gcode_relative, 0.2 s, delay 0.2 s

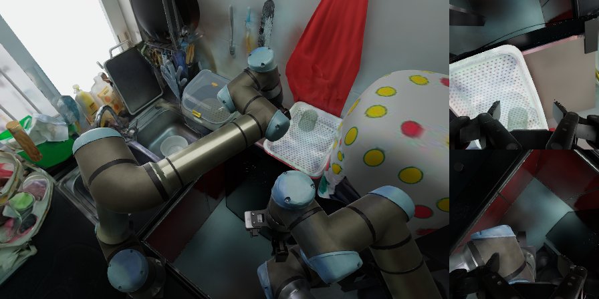R 31 -148 497, 0 0 -100, 100 -3 0, 87. L 474 -243 521, 17 -31 -94, 88 48 0, 79. Camera -156 -14 1229, 57 -2 -82, -7 -100 -3

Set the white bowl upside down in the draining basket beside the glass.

T1 G91 G1 X0.0 Y0.0 Z0.0 A0.0 B0.0 C0.0 S87.4
T2 G91 G1 X-8.9 Y54.0 Z-4.1 A1.4 B1.3 C3.0 S79.9
